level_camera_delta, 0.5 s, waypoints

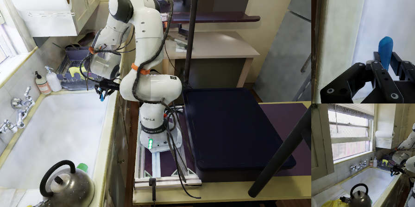R -363 801 966, -38 92 -6, -89 -39 -25, 20. Camera 852, 0 67 75, 100 0 0

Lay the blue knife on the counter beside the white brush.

R505489641495509502480
